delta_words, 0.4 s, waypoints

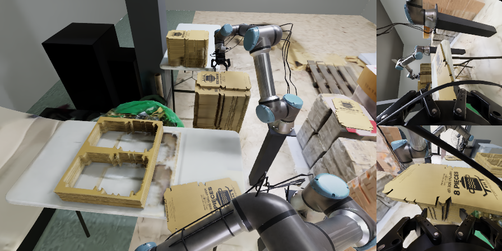R 252 794 1354, 5 70 -72, -99 -4 -10, 87. L -5 877 215, 39 27 88, -11 96 -25, 66. Camera 948, 0 71 70, 100 0 0

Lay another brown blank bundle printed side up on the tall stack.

R left 2 down 1 near 1 tipaway 1 tipright 2 open 1 L down 1 near 1 tipaway 0 open 1
